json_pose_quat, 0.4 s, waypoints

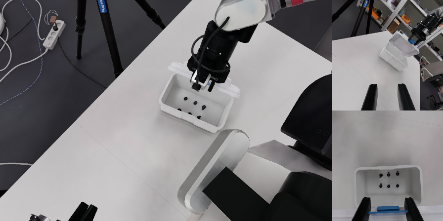R 258 -294 253, -8 41 -91, 98 18 -1, 49. L 276 184 272, 27 -92 -30, -68 -40 61, 28. Camera 151 19 940, 19 -24 -95, -78 -62 0
{"right": {"position": [0.258, -0.294, 0.253], "rotation": [0.167, -0.624, -0.751, -0.136], "gripper": 0.049}, "left": {"position": [0.276, 0.184, 0.272], "rotation": [0.496, 0.771, -0.235, 0.324], "gripper": 0.028}}

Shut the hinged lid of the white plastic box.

{"right": {"position": [0.254, -0.272, 0.238], "rotation": [0.168, -0.623, -0.751, -0.137], "gripper": 0.044}, "left": {"position": [0.276, 0.183, 0.272], "rotation": [0.495, 0.771, -0.236, 0.324]}}
